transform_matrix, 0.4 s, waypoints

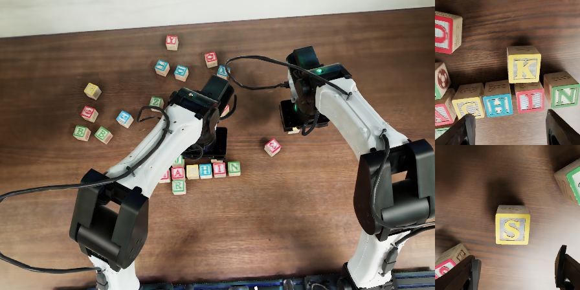R 393 -174 70, 9 1 -100, 9 -100 0, 59. L 319 54 85, -2 -3 -100, -7 -100 3, 53. Camera 47 15 902, 34 2 -94, -5 -100 -4
right matrix: 0.992 0.092 0.088 0.393 0.092 -0.996 0.006 -0.174 0.088 0.002 -0.996 0.070; gripper: 0.059
left matrix: 0.997 -0.075 -0.025 0.319 -0.075 -0.997 -0.030 0.054 -0.022 0.032 -0.999 0.085; gripper: 0.053

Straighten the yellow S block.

right matrix: 0.992 0.092 0.089 0.393 0.092 -0.996 0.006 -0.174 0.089 0.002 -0.996 0.070
left matrix: 0.997 -0.079 -0.004 0.328 -0.079 -0.997 -0.002 0.043 -0.004 0.002 -1.000 0.078
